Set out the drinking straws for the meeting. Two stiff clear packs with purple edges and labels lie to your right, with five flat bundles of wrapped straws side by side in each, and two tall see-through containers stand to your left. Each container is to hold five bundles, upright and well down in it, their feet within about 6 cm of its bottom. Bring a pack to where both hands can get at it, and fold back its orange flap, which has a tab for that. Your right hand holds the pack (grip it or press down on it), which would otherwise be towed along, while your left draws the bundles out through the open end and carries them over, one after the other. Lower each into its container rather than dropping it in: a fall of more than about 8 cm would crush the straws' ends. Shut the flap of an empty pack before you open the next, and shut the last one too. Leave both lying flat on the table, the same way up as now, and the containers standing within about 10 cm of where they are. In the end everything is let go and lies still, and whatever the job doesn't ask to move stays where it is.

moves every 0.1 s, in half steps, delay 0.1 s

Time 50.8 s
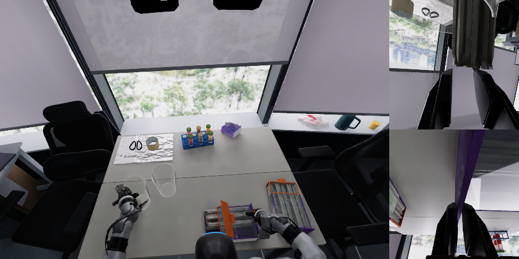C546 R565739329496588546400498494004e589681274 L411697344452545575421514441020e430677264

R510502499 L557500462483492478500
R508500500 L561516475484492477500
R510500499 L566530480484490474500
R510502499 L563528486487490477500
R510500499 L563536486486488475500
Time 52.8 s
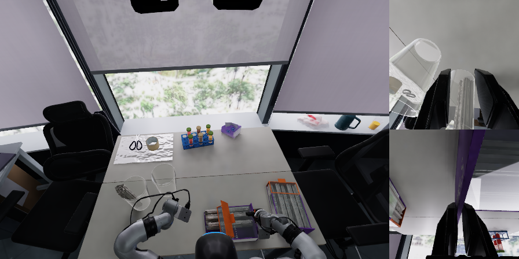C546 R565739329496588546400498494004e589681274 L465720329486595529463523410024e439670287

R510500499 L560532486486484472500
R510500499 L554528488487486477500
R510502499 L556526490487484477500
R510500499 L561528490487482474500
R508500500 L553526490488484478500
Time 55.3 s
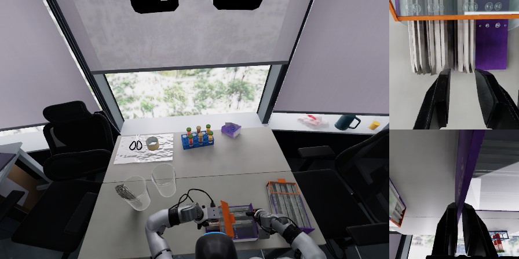C546 R565739329496588546400498494004e589681274 L508742320537593500503499400024e455695306

R510502499
R510502499
R508500500
R508500500
R510500499
R510500499
R510500499
R510500499
R510500499
R510502499 L503520494500498500500
R510500499 L506542489500496500500
R510500499 L516560488
R510502499 L523566495
R510502499 L517546504501500499476
R510500499 L504526504501498501476
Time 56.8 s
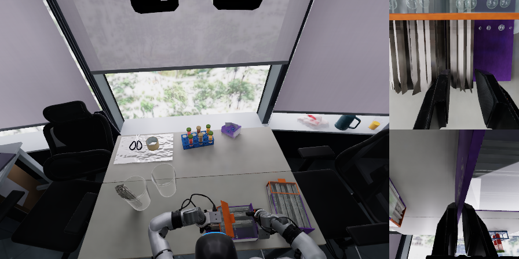C546 R565739329496588546400498494004e589681274 L511751318537593500504498400019e456701305

R510500499 L499510501500500500487
R510500499 L497508500499498501493
R510500499 L499508499499500501493
R510502499 L499508499500498503493
R510500499 L485506498
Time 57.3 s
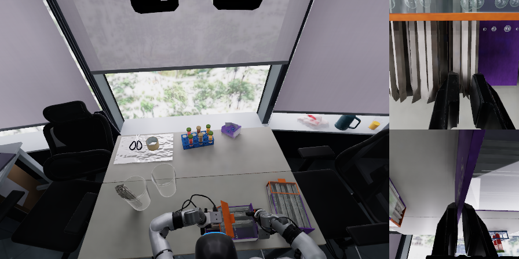C546 R565740329496588546400498494004e589681274 L512752318538593500504498400008e456702305

R510500499 L468504497
R510500499 L439502496
R510500499 L420502495
R510500499 L427502497
R510500499 L425502498
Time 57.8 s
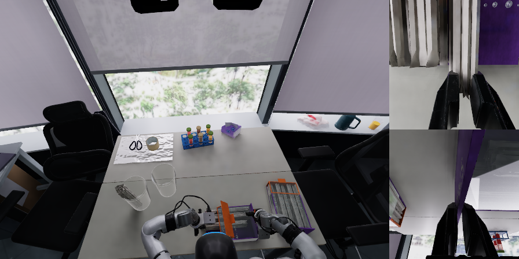C546 R565740329496588546400499494004e589681274 L503752318539592500504499400008e449700301

R510500499 L419504498
R510500499 L424502496
R511500501 L424504496
R510500499 L417504495
R510500499 L422504495
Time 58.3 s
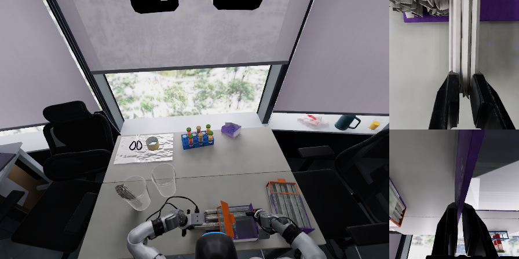C546 R565740329496588546400499494004e589681274 L489752318539592501503500400008e438695292

R508500500 L420504495
R508500500 L417506495
R510500499 L421504493
R508500500 L422502495
R508500500 L421496496
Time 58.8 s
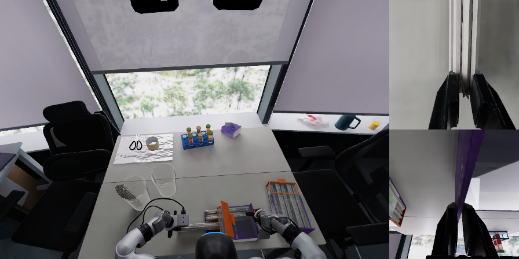C546 R565740329496588546400499494004e589681274 L473753317538593501505499400008e432689283

R508500500 L429494497
R508500500 L441460494498502513492
R510500499 L446426495497502527492
R510500499 L452396495497500541492
R508500500 L467386490497500544492
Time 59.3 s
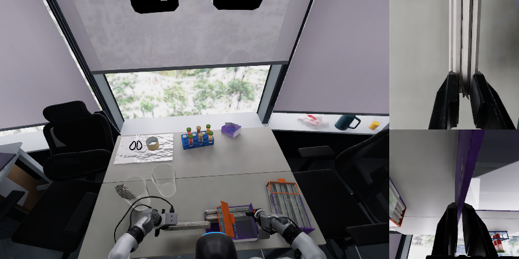C546 R565740329496588546400499494004e589681274 L458744317527596501505500400008e430683277

R508500500 L470386497499504544492
R508500500 L466388504505506544492
R508500500 L467398520511514539492
R508500500 L467406530515520535492
R510500499 L464416532514524533492
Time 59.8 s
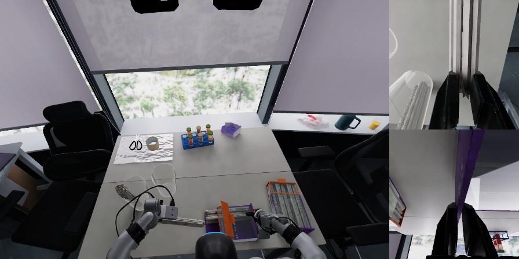C546 R565740329496588546400499494004e589681274 L452719320497600508495507400008e432675277

R510500499 L461428525508524533492
R508500500 L457446518501520534492
R508500500 L458446522501522534492
R508500500 L459438526506522533492
R508500500 L462426532510524532492
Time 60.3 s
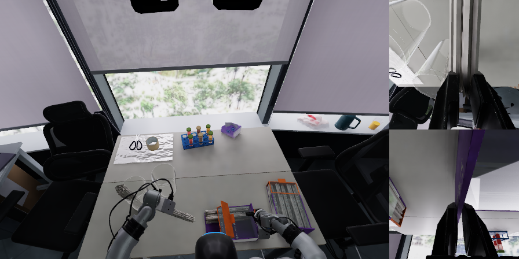C546 R565740329496588546400499494004e589681274 L446699328477594525471518406008e436664276

R508500500 L464420535513524532492
R510500499 L466416537514526533492
R508500500 L467410538515526532492
R508500500 L470406538518528532492
R510500499 L473402541520530531492
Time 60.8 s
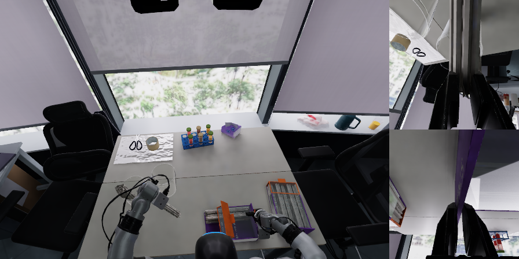C546 R565740329496588546400499494004e589681274 L439682335462583541449518416008e441658276

R508500500 L474402540523530531492
R508500500 L473404538520528531492
R508500500 L470408538520528531492
R508500500 L464420538520524533492
R510500499 L456434535520522533492
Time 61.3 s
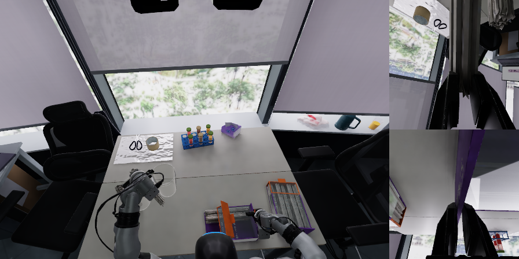C546 R565740329496588546400499494004e589681274 L434662345456565562427515433008e446653279

R508500500 L450458532520516533492
R508500500 L451474526517512531492
R508500500 L457486521513508526492
R508500500 L477490513508504517492
R508500500 L480494510506502513492
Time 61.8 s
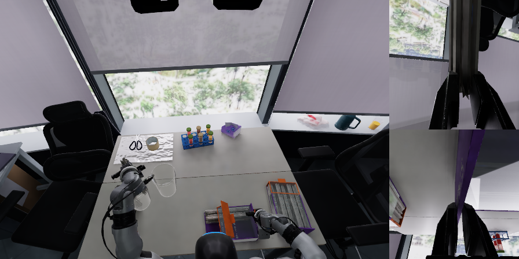C546 R565740329496588546400499494004e589681274 L425654351453547575418507444008e447653280

R508500500 L480498510506502513492
R508500500 L477498510508502515492
R508500500 L480498510506502513492e486516502
R508500500 L483498510505500512492e488514505
R508500500 L487492509507502510492
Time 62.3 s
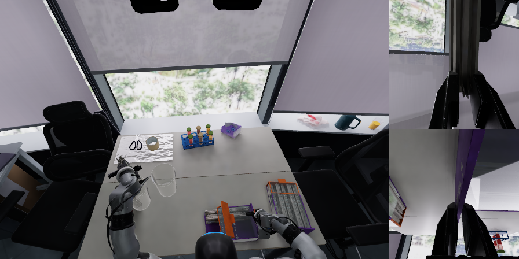C546 R565740329496588546400499494004e589681274 L420655353451539578416502446008e444655280

R508500500 L491488508508504512492
R508500500 L490494507507502507492
R508500500 L494496505504500504492
R508500500 L500498503
R508500500
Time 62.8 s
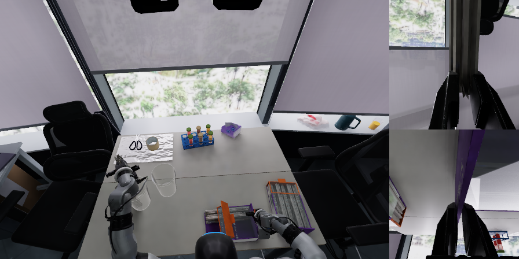C546 R565740329496588546400499494004e589681274 L418654355450534580415500447008e443657280

R508500500
R508500500
R508500500
R508500500
R508500500
R508500500
R508500500
R508500500
R508500500
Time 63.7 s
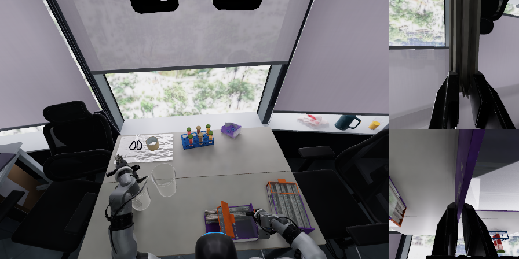C546 R565740329496588546400499494004e589681274 L418654355450533580415499447008e442657279

R508500500
R508500500 L497530503
R510500499 L496560504
R508500500 L498572504499502499492
R508500500 L505570506
R508500500 L504572504500502497492
R508500500 L504562504
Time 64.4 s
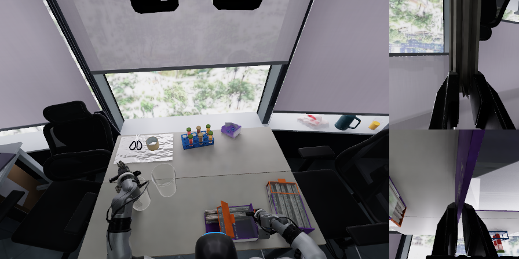C546 R565740329496588546400499494004e589681274 L416667355450535579416500446008e437663277

R508500500 L504560504
R508500500 L503564506
R508500500 L501552504
R508500500 L501546504503504500492
R508500500 L498552504
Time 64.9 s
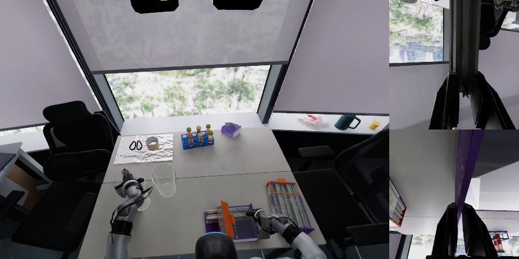C546 R565740329496588546400499494004e589681274 L416682356450537578416501446008e434669274

R508500500 L493562501503502497492
R508500500 L494556500506502497492
R508500500 L490544495507502496492
R508500500 L489540494509502495492
R508500500 L487530495509502495492
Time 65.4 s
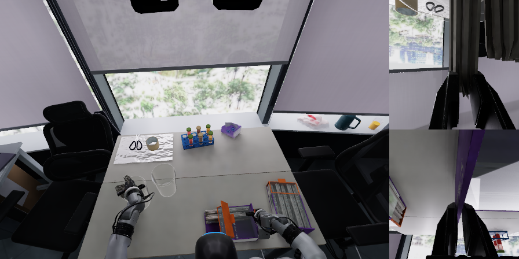C546 R565740329496588546400499494004e589681274 L414696355451539578416503446008e432672273

R508500500 L490526495507502496492
R510500499 L492516497506502497492
R508500500 L494510497
R508500500 L499502499504502499514
R508500500 L500498500503500500513
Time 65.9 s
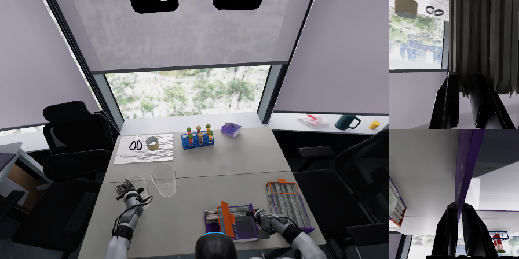C546 R565740329496588546400499494004e589681274 L412702354453538580416507447009e431674272

R508500500 L500494500503500500510
R508500500 L500496500
R508500500 L500496500
R508500500 L500496500
R508500500 L515484475496496493500
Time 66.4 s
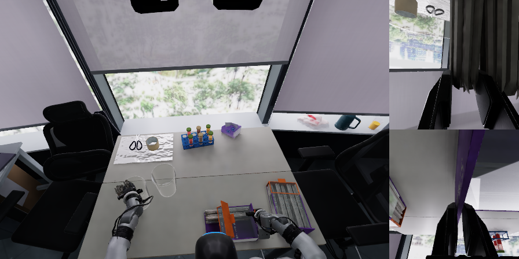C546 R565740329496588546400499494004e589681274 L412702354453538580416508447020e431674271

R508500500 L529472452491492484500
R508500500 L541466441488492478500
R508500500 L558482445483492472500
R508500500 L568492447480488469500
R508500500 L554498464484492477500
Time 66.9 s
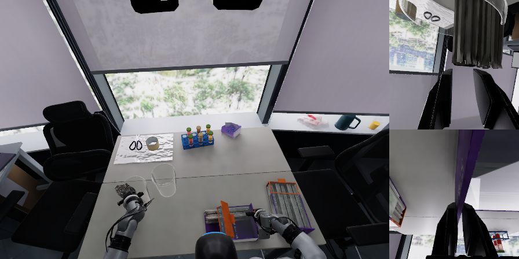C546 R565740329496588546400499494004e589681274 L417697344452549573422515439020e430676265

R508500500 L556514476484490477500
R508500500 L563528483483488472500
R508500500 L559526490488490475500
R508500500 L557532489487488474500
R508500500 L561538487483486472500
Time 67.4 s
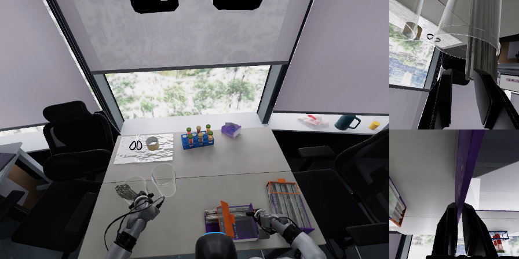C546 R565740329496588546400499494004e589681274 L430700339457564563431521431020e431673268

R508500500 L557534489486488475500
R508500500 L556538487484486474500
R508500500 L560540486483484472500
R508500500 L554536488484486477500e508498536
R508500500 L554534486484484474500e508504536
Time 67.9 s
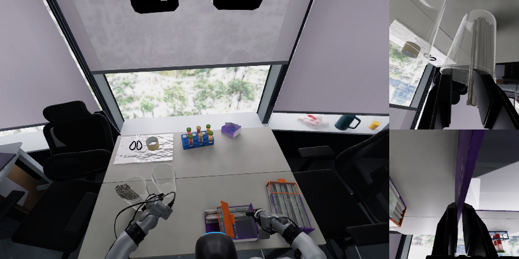C546 R565740329496588546400499494004e589681274 L443708337464578551442524422020e434670275

R508500500 L564526490490484471500
R508500500 L562508500497490476500
R508500500 L557524491490486474500
R508500500 L561530490487484471500
R508500500 L554528491488486475500
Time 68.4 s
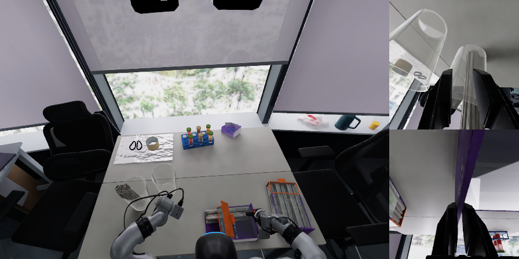C546 R565740329496588546400499494004e589681274 L455715335474588539454525415020e436670283

R508500500 L554528491487484474505
R508500500 L561530490486484472505
R508500500 L556526493488486475500
R508500500 L554524494490484474500
R508500500 L560526494489482473500
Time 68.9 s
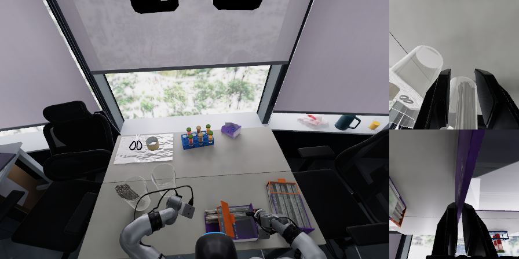C546 R565740329496588546400499494004e589681274 L468723332488596527467522408024e442671292

R508500500 L553522495490486477500
R508500500 L555522496488484475500
R508500500 L560524497487482471500
R508500500 L554522497488484475500
R508500500 L554518497490484474500
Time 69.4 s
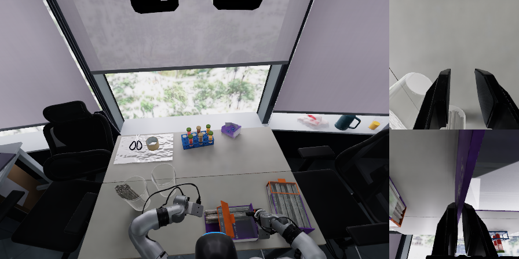C546 R565740329496588546400499494004e589681274 L482730329503599515480515403024e446676299

R508500500 L562522497490482471500
R508500500 L555520496491486476500
R508500500 L554516500493486477500
R508500500 L552514501493486477500
R508500500 L555518498490486477500
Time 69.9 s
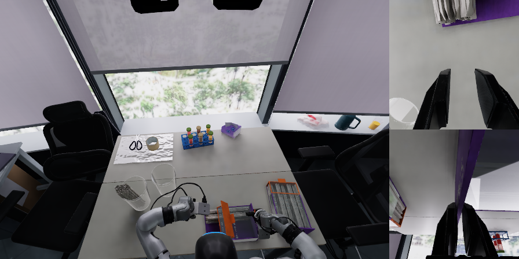C546 R565740329496588546400499494004e589681274 L493736327519598507492508401024e450683303

R508500500 L532506503497490484500
R508500500 L528502504496492487500
R508500500 L525504504498494489500
R508500500 L528506501496494487500
R508500500 L524504503498494489500
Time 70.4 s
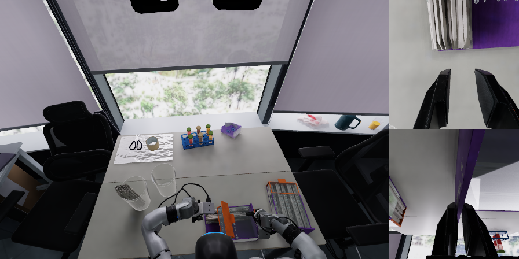C546 R565740329496588546400499494004e589681274 L501740326529596502500502400024e453689305

R508500500 L520500504499494490500
R508500500 L518500502499496493500
R508500500 L517500504499496493500
R508500500 L518500502499496493500
R508500500 L515500502499496493500
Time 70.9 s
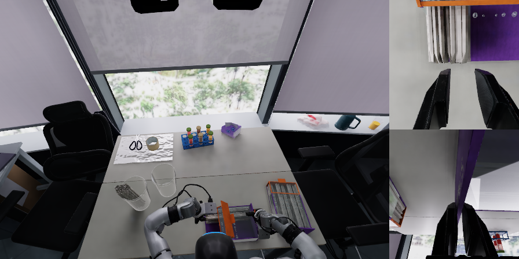C546 R565740329496588546400499494004e589681274 L505742326534594500503499400024e454692306

R508500500 L510496502500498494500
R508500500 L504494504
R508500500 L501492504
R508500500 L501494504
R508500500 L503494503
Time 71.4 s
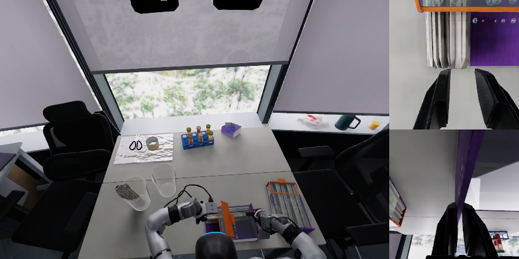C546 R565740329496588546400499494004e589681274 L506743326536593500505498400024e455694306

R508500500 L503494503
R508500500 L501496501
R508500500 L501496501
R508500500
R508500500
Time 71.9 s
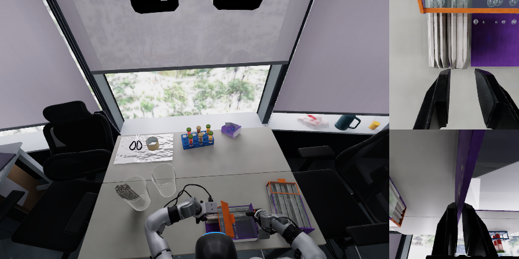C546 R565740329496588546400499494004e589681274 L506742326537593500505498400024e454694306

R508500500
R508500500
R508500500
R508500500 L507520499
R508500500 L514542498
R508500500 L521562500
R508500500 L520570504
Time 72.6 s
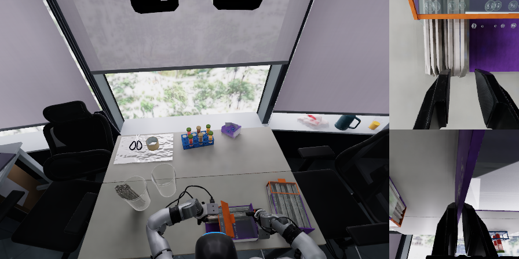C546 R565740329496588546400499494004e589681274 L509745325538592500504498400024e456696306

R508500500 L513550505501498501476
R508500500 L501526504501498501476
R508500500 L496512498500500503487
R508500500 L496510498500500503492
R508500500 L496510498500500503492
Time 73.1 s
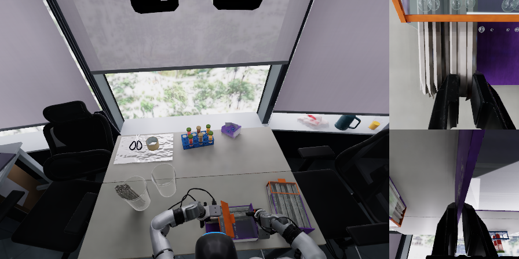C546 R565740329496589546400499494004e589681274 L511752326538592501505499400009e458700306

R508500500 L496510498500500503492
R508500500 L482510498
R508500500 L466508496
R508500500 L438506494
R508500500 L414506492497498506492
R508500500 L420508492497498506492
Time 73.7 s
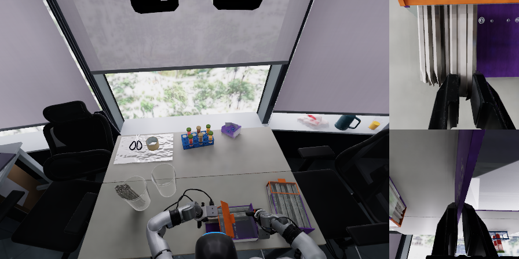C546 R565740329496589546400499494004e589681274 L507752326540591501503500400008e453699304

R508500500 L417508492497498506492
R508500500 L413508490497496506492
R508500500 L417506489497496506492
R508500500 L416506490495496507493
R508500500 L410506490495496507493
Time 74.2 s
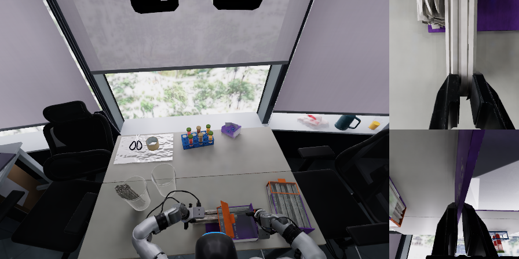C546 R565740329496589546400499494004e589681274 L492752325541591502503501400008e442696296

R508500500 L420506489494496505493
R508500500 L416508487494496505493
R508500500 L414506489496498504493
R508500500 L423504489
R508500500 L423500489
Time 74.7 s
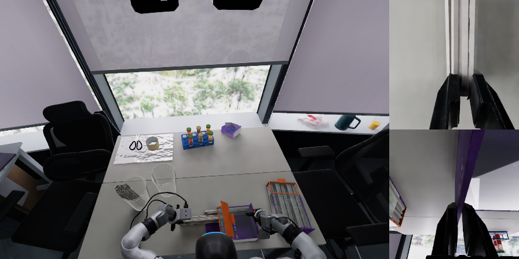C546 R565740329496589546400499494004e589681274 L475752324539592502504500400007e435692288

R508500500 L420498492497498503493
R508500500 L427496491
R508500500 L439460493498500515493
R508500500 L444426492499500528493
R508500500 L452394492498500540493e497458481
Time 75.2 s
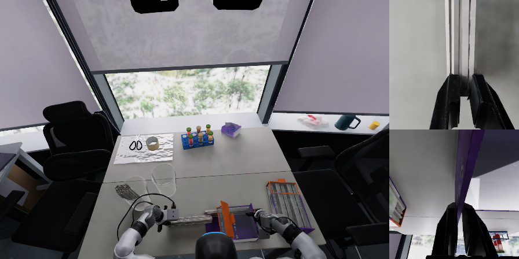C546 R565740329496589546400499494004e589681274 L460749323532595501505500400007e432688282

R508500500 L467388490495500542493e502466493
R508500500 L473382503502504544493
R508500500 L470380511508508544493
R508500500 L468396515511514539493
R508500500 L471406524515522535493
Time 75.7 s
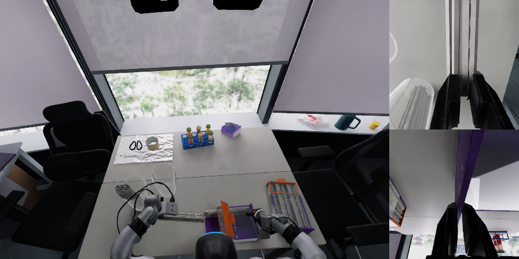C546 R565740329496589546400499494004e589681274 L453724324502600504499504400007e433678281

R508500500 L468420521513524532493
R508500500 L464432517507522531493
R508500500 L464436517506522533493
R508500500 L465436518506522533493
R508500500 L468434521507524531493
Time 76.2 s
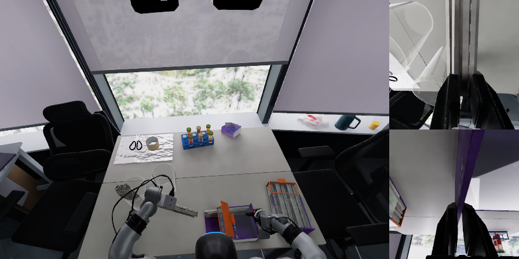C546 R565740329496589546400499494004e589681274 L448702331480595523476518405007e437666280

R508500500 L468426527510524532493
R508500500 L467420530513524532493
R508500500 L469416531513526532493
R508500500 L472414531515526532493
R508500500 L473410533517526531493
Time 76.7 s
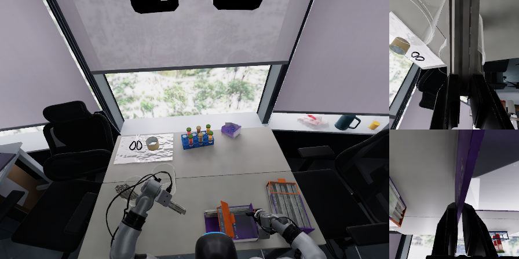C546 R565740329496589546400499494004e589681274 L442685337465586538453519414007e441659279

R508500500 L476406533520528531493
R508500500 L477402534520530531493
R508500500 L476404533520528531493
R508500500 L476408533520528531493
R508500500 L467420532521526532493
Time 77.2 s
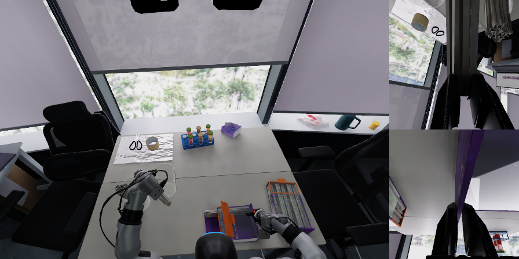C546 R565740329496589546400499494004e589681274 L437666345457570557431516429007e446655281

R508500500 L460432531521524535493
R508500500 L452454527520516533493
R508500500 L454472523517512531493
R508500500 L459482521516508526493
R508500500 L467488517512506522493
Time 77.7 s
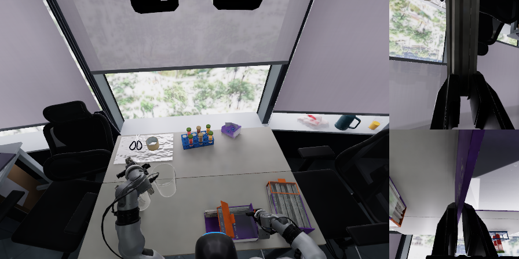C546 R565740329496589546400499494004e589681274 L429655352453549573418508443007e448653282

R508500500 L475492514509504519493
R508500500 L475496512508502515493
R508500500 L478498509506500513493
R508500500 L481498509505500512493
R508500500 L483500510505500512493
